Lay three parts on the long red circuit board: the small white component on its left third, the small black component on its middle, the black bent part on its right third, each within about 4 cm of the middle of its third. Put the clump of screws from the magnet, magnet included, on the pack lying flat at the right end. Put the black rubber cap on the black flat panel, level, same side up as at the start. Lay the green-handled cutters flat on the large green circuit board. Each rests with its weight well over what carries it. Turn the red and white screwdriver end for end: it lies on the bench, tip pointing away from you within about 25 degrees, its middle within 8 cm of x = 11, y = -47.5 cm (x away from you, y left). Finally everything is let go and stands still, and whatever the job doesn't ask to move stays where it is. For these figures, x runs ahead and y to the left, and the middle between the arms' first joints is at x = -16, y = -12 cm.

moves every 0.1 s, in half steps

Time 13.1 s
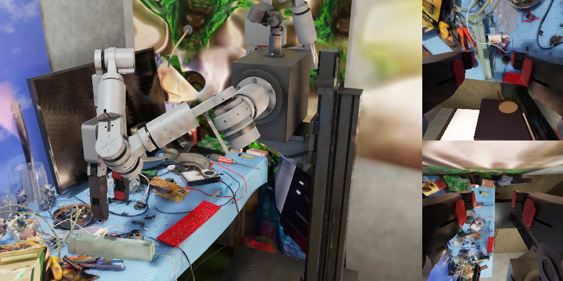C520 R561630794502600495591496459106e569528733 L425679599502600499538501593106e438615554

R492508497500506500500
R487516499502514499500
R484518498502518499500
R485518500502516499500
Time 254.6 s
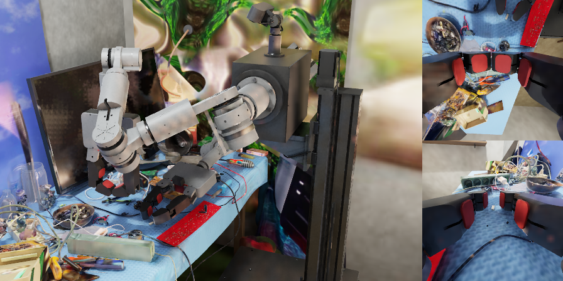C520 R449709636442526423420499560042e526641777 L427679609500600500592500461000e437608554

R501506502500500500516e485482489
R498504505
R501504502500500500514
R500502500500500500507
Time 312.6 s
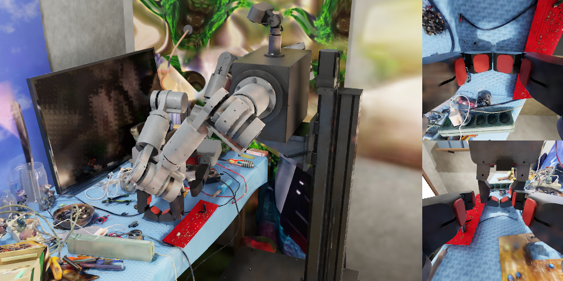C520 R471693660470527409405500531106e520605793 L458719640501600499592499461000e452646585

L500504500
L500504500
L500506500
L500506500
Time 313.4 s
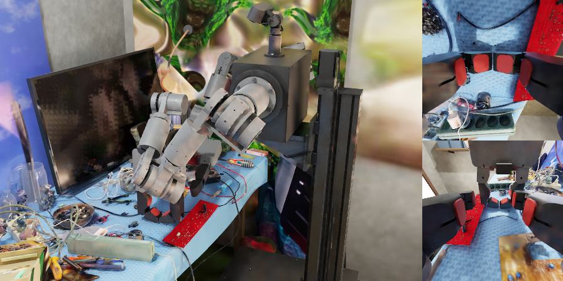C520 R471693660470527409405500531106e520605793 L458720640501600499592499461000e454648585

hold
hold
hold
hold
L500502500
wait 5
L500502500
L500504500
hold
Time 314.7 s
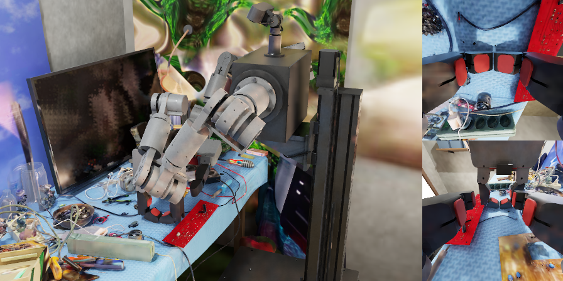C520 R471693660470527409405500531106e520605793 L458721640501600499592499461000e454649585

hold
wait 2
L500500496
L497500488
L497502486
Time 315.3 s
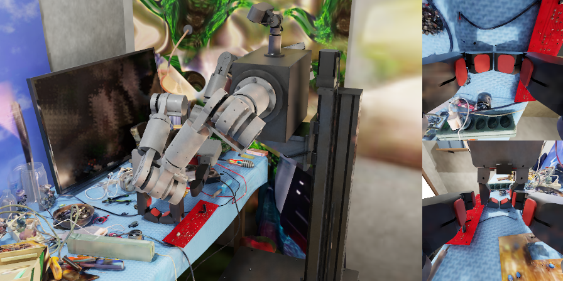C520 R471693660470527409405500531106e520605793 L458721640501600500592499461000e454649584

L498502486
L498500484
L495500483
L496500484
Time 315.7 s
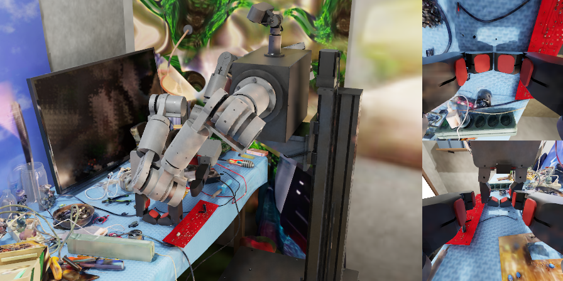C520 R471693660470527409405500531106e520605793 L457721637500600500592500461000e454649582

L498500484
L498502484
L496502484
L496500484
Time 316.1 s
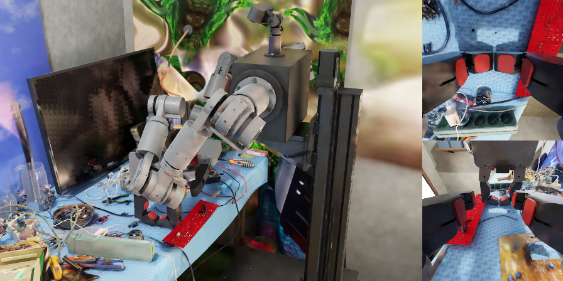C520 R471693660470527409405500531106e520605793 L456721634500600500592500461000e454650579

L498500484
L500502489
L500502496
L501492497
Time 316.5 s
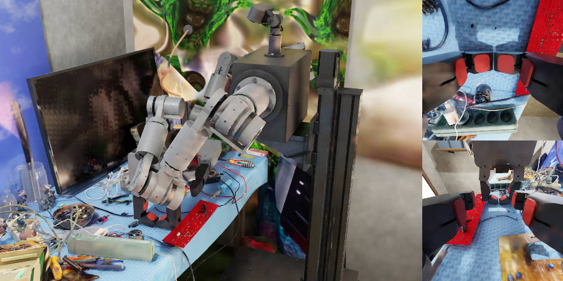C520 R471693660470527409405500531106e520605793 L456721632500600500592500461000e453649578

L499484498
L500476500
L500472500e475468502
L500472500499500498500e472464501
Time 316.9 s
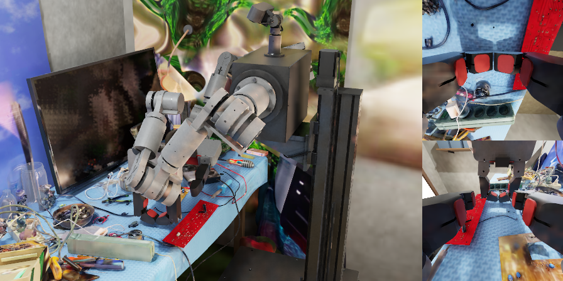C520 R471693660470527409405500531106e520605793 L456716631501600498592498461000e451646579

L500482500
L499482498
L499474498497500499500
L499472498
